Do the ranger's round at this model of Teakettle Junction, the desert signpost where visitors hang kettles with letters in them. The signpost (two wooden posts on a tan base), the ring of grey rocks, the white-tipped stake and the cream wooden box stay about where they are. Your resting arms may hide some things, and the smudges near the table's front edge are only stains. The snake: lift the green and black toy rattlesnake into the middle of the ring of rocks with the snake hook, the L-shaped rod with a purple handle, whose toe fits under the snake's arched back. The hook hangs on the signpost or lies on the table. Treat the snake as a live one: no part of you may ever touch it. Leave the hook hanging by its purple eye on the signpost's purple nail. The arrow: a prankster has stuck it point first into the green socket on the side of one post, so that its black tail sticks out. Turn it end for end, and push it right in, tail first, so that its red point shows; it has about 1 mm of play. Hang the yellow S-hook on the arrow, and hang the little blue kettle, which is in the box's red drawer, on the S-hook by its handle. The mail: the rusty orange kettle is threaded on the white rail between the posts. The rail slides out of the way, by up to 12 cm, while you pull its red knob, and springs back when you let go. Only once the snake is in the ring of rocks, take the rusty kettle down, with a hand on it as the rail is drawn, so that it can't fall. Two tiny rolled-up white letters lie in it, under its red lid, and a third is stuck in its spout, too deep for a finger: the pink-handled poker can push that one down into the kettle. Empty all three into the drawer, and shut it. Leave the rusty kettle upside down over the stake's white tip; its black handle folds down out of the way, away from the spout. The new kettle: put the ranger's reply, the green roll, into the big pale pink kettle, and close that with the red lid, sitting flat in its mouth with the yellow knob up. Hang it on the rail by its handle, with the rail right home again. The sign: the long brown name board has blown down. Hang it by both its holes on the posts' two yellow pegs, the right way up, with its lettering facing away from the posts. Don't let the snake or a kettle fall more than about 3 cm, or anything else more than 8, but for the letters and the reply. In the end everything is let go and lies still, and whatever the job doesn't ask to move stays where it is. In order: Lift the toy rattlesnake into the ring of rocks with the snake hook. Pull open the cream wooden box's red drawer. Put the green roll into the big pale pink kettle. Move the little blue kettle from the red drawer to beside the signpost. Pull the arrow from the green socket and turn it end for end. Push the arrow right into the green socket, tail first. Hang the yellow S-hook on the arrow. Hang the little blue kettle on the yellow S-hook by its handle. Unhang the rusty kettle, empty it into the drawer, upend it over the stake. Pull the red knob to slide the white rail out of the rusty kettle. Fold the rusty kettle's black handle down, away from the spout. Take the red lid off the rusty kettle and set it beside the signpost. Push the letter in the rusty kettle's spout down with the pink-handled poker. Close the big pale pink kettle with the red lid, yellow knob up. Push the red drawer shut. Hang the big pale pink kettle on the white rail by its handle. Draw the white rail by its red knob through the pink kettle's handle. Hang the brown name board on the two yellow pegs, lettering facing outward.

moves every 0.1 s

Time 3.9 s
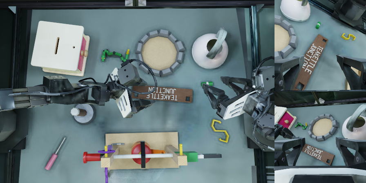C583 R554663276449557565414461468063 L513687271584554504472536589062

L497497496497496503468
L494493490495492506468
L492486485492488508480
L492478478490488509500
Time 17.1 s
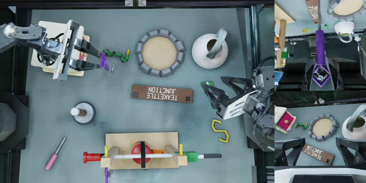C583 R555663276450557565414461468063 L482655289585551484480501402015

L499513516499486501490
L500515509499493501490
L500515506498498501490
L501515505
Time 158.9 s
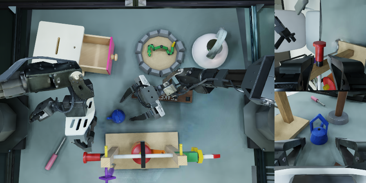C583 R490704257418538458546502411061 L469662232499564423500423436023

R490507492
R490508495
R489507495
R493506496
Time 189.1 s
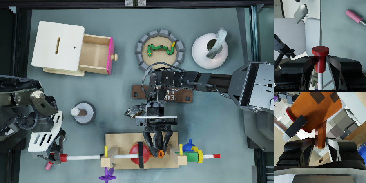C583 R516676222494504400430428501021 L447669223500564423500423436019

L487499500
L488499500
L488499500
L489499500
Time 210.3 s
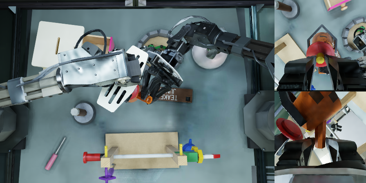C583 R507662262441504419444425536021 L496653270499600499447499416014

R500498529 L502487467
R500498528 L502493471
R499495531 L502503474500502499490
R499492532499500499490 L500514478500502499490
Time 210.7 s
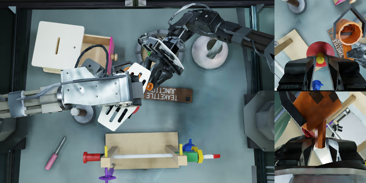C583 R508660272441505420444426537021 L496653260498600499445499417014

R499490535 L499521479
R499491533 L498529482500505499490
R499491526 L498535487500507499490
R499491521 L498538493500509499490
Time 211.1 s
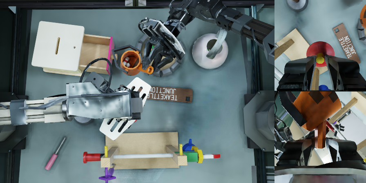C583 R508657282440504420444426538021 L496664254499600499440499420014

R498494513 L499526496500506499490
R498498508 L499527498500507499490
R498499503 L499533498500509500490
R498500501 L499539498499510500490
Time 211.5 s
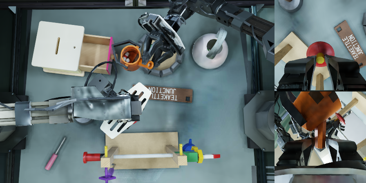C583 R508656285440504420444426537021 L496675254500600499432499426014

R498500501 L499532498499507500490
L499535498499506501490
R498500501 L499540499499506501490
L498546499499507501490
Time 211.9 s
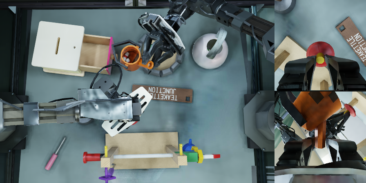C583 R508656285440504420444426537021 L496684253500600498427499432014

R498500501 L498533500500505501490
L498530500
L498531500
L498529500
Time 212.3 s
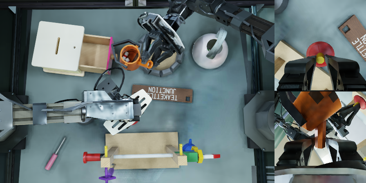C583 R508656285441504420444426537021 L496695253500600498425499434014

L498526500
L498523500
L497521500
L497516500
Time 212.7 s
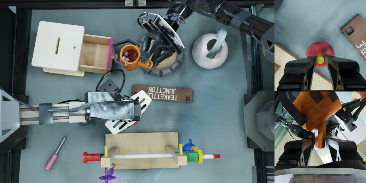C583 R508656285441504420444426537021 L496701253500600498425499434014

L497514500
L497513500
L497514500
L497514500
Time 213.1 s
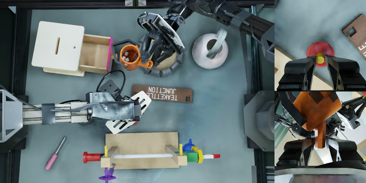C583 R508656285441504420444426537021 L496704253500600498425499434014

L497514500
L497512500
L497509500
L496507500
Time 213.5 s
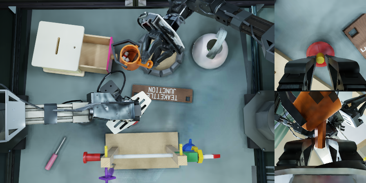C583 R508656285441504420444426537021 L496706253500600498425499434014

L497506500
L497505500
L497505500
L497505500
L497506500
L497505500
L497505500
L497505500
L497505500
L497505500
L499502500
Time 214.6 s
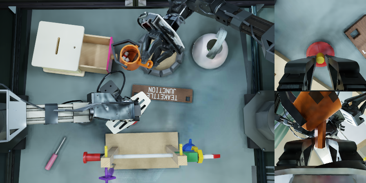C583 R508656285441504420444426537021 L496707253499600498424498435014

hold
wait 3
L499501500500500500523
L499500500500500500523
L499501500500500500518
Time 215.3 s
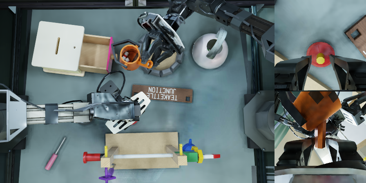C583 R508656285441504420444426537021 L496708253499600498424498435034

hold
hold
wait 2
L500486501
L500473500
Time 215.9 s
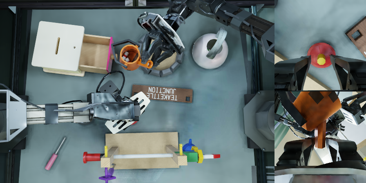C583 R508656285441504420444426537021 L494707253497600498424497435036

L488464495500508498500
L479458489500515494500
L469467485499516494500
L464477483499514496500
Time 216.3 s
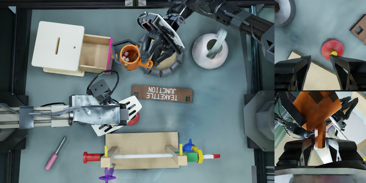C583 R508656285441504420444426537021 L486697250500600498415499448036

L464483483499512497500
L474488488500508497500
L473490488500508497500
L468492488499509498500
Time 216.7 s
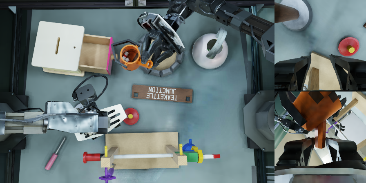C583 R508656285441504420444426537021 L475693245502600497409501459036

L463491486499511498500
L473493489500508498500
L472496490500509498500
L467498490500511498500
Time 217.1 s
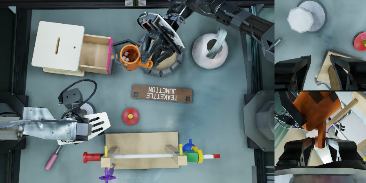C583 R508656285441504420444426537021 L466691242504600497405502468036

L461498490500513498500
L471499492499509498500
L471501490499510498500
L468501488500511498500
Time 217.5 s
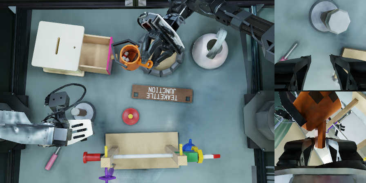C583 R508656285441504420444426538021 L452691239506600495402505483036

L462502485500514499500
L475502489500510500500
L476504487500511500500
L473505481501513500500
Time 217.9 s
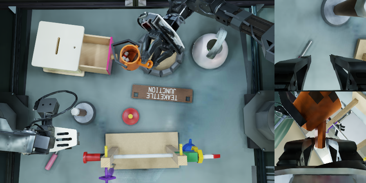C583 R508656285441504420444426538021 L442691234507600495400507498036

L473505480501514501500
L474507476501517502500
L474509474502518503500
L480508479502514502500
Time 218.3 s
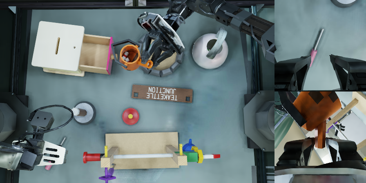C583 R508656285441504420444426538021 L433693225504600495402505519036

L481509478502515502500
L482510479503515503500
L485509482502513503500
L486510484503515503500
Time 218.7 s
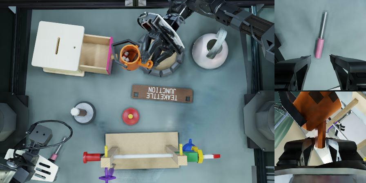C583 R508656285441504420444426538021 L427695218502600496407503536036

L489511487504515503500
L491510490504513503500
L495511495503507502500
L500512498
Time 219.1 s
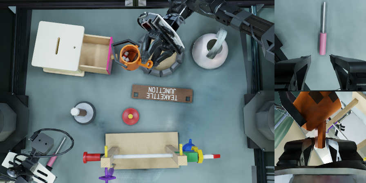C583 R508656285441504420444426538021 L424697215500600499412500548036

L501512499
L500513500
L499513501
L499513502
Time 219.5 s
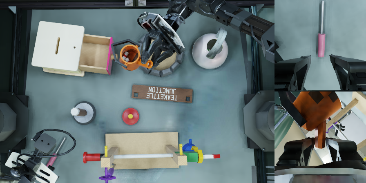C583 R508656285441504420444426538021 L425700215500600499412501548036

L499512502
L499509502
L499506501
L498505502
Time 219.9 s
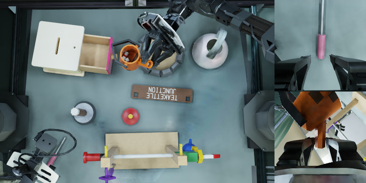C583 R508656285441504420444426538021 L425702214500600499412501548036

L498504502
L499504502
L499504501
L499504501
L499504502
L499503501
L498504502
L499503501
L499503501
L498504502
L499503501
L499503501
L499510502
L499515502
L500517502
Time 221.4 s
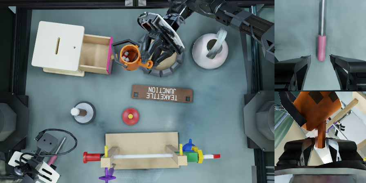C583 R508656285441504420444426538021 L425705215500600499412501548036

L500512503
L500511503
L499511503
L499512503
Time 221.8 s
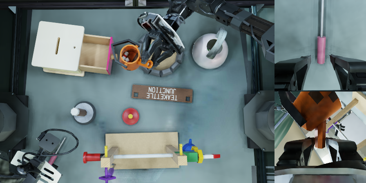C583 R508656285441504420444426538021 L425708214500600499413501549036

L499512503
L499512504
L500510504
L500507504
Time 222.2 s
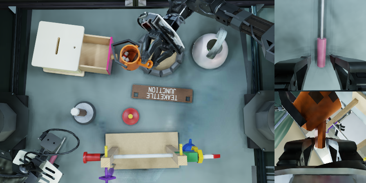C583 R508656285441504420444426538021 L425710215500600499413501549036

L499505504
L499503503
L499503503
L499503503
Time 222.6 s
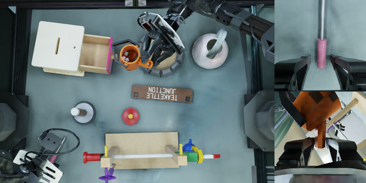C583 R508656285441504420444426538021 L425711215500600499413500549036

L499503502
L499502502
L499502502
L500502502
L499502502
L499502502
L499502502
L500502502
L499502502
L500502502
L500501502
L500502502
L500502502501500500464
L500501502501500500464
L500501501500500501478
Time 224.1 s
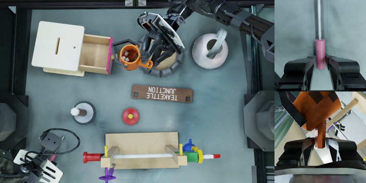C583 R508656285441504420444426538021 L425711215500600499413500549015

L498502501500499501486
L499502502500499501486
L499501501500499501486
L499502502
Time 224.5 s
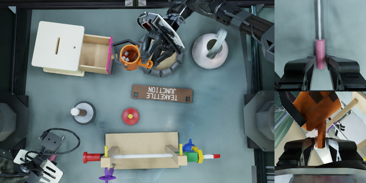C583 R508656285441504420444426538021 L425711215500600499413500550015

L498502502
L499501501
hold
L498486501
L499469500
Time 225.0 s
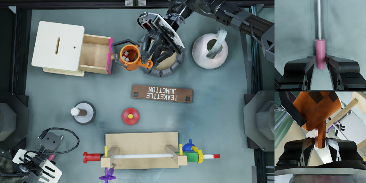C583 R508656285441504420444426538021 L424709216499600500413499550015

L508453503498492497490
L518443505495486494490
L529441512494481492490
L536441516494480491490
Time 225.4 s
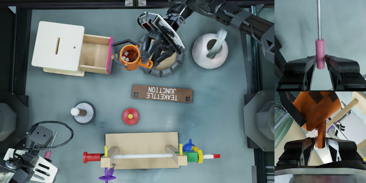C583 R508656285441504420444426538021 L429692219504600496407505536015

L540445519494479491490
L543446521494480491490
L547449523494480490490
L549452525494480490490
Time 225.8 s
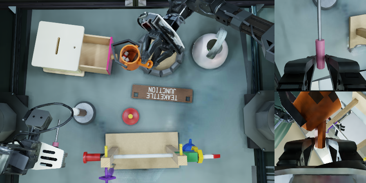C583 R508656285441504420444426538021 L441677226514599493402515515015

L551455527493480489490
L553457528493480489490
L549464524494483490490
L544470520494485492490
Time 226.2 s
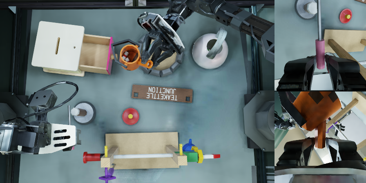C583 R508656285441504420444426538021 L457664236526596490404526491015

L541474518495487492490
L529481511496491494490
L530482512496490493490
L535480513495489492490
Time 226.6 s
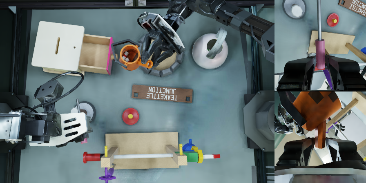C583 R508656285441504420444426538021 L466659240533594489407530478015

L540477517495487492490
L541476519495486491490
L541476518495486491490
L541476517495487491490
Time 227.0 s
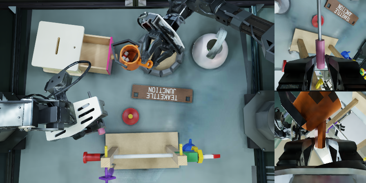C583 R508656285441504420444426538021 L480653247543590490415536461015

L541477517494487491490
L541477517494487491490
L539478517495487491490
L528481513497491493490
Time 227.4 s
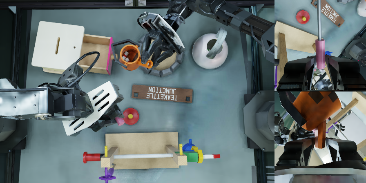C583 R508656285441504420444426538021 L492648252550586491425539447015

L524483510497493493490
L522483509497493494490
L522483509497493494490
L519484508498494494490
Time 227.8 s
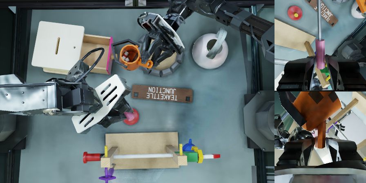C583 R508656285441504420444426538021 L497646254553584492429539441015

L517485507498495494490
L515485507498496495490
L513486507499496495490
L512486507499496495490
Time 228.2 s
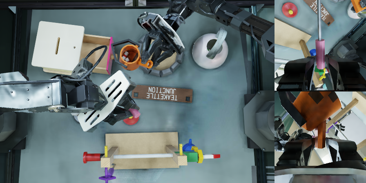C583 R508656285441504420444426538021 L501645256556583493433540438015

L513486505499496495490
L512486505499497496490
L509487505499498496490
L506488503499498496490
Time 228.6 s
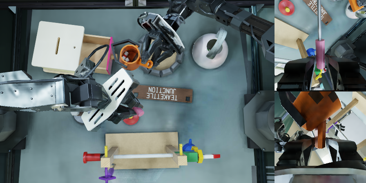C583 R508656285441504420444426538021 L503644257557582494435540435015

L505488503500498497490
L505488501500499497490
L505489501500499497490
L505489500500500497490
L505489500500500497490
L505489501499499497490
L504489501500499497490
L504489500500499497490
L504489500500500497490
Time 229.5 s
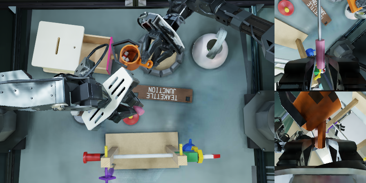C583 R508656285441504420444426538021 L503644257557582494436541435015

L504489502500500497490
L505489501500499497490
L504489500500500497490
L504489501500500497490
L504489500500500497490
L505489500500500497490
L504489500500500497490
L504489501500499497490
L504489500500500497490
L505489500500500497490
L504489501500499497490
L504489501500499497490
L504489501500500497490
L504488500500500497490
L504489500499500497490
L503492500
L502495500500500498490
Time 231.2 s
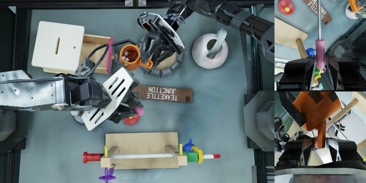C583 R508656285441504420444426538021 L503644257557582494436540435015

L500497501500500499490
L500498501
L500497501
L501496501
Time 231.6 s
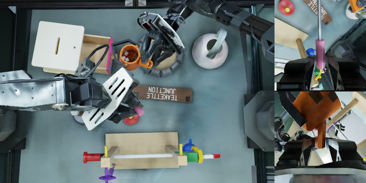C583 R508656285441504420444426538021 L503645257557582494436540435015

L501495501
L501495501
L501495501
L501495501
L501495501
L501495501
L501495500
L501495500
L501496500
L501497500
L501497500
L500496500
L501496500
L501496500
L500496500
L501496500
L501496500
L500496501
L501497500
L500496500
L500496500
L501496500
L501497500
L500496500
L500496500
L501496500
L501497500
L502493500501500498490
L504489501500499497490
L517483507498495495490
L529480513496490492490
L534483516495488492490
L536485518495487492490
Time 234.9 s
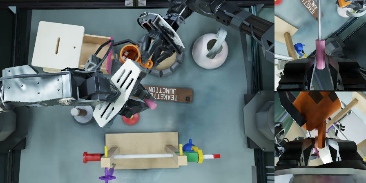C583 R508656285441504420444426538021 L512639261564577497446542427015

L538485518494487492490
L534487517495488493490
L534487518494487492490
L535487518494487491490
